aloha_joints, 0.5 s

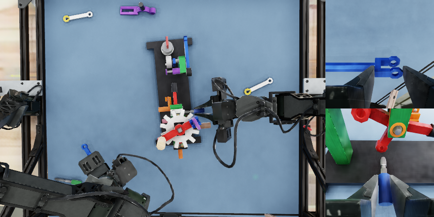R joints 1 99 20 47 -3 -2, -18 -89 43, -8 86 -51, 99 10 1, 13. L joints -31 115 85 -67 20 -64, -234 192 77, -25 25 -94, -82 -57 7, 35. Camera 4 2 697, -2 3 -100, 0 -100 -3
[-0.540, 2.009, 1.488, -1.162, 0.348, -1.112, 0.43, 0.022, 1.721, 0.354, 0.815, -0.052, -0.032, 0.17]

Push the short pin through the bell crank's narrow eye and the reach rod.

[-0.537, 2.008, 1.486, -1.154, 0.340, -1.099, 0.00, 0.029, 1.721, 0.355, 0.813, -0.047, -0.019, 0.00]
